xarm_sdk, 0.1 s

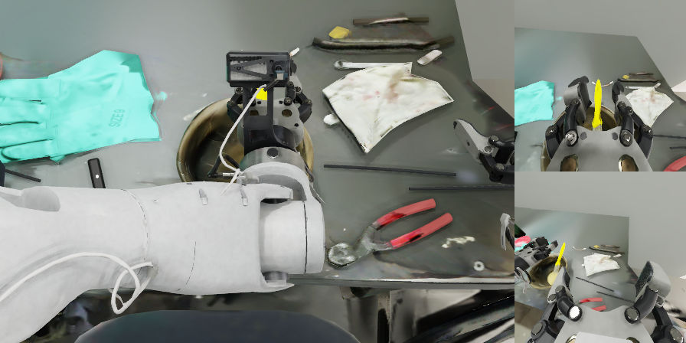R 459 -352 259, 94 24 -25, 25 -97 1, 120. L 558 -98 164, 97 -4 -24, -2 -99 10, 39. Camera 147 -7 875, 36 -9 -93, -4 -100 8
right.set_servo_cartesian([459.4, -352.3, 259.3, 177.1, -75.5, 17.4])
right.set_gripper_position(850)
left.set_servo_cartesian([557.9, -97.7, 164.0, 157.6, -74.7, 20.6])
left.set_gripper_position(278)

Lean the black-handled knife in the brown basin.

left.set_servo_cartesian([555.9, -98.6, 175.9, 156.8, -75.0, 21.3])
left.set_gripper_position(286)
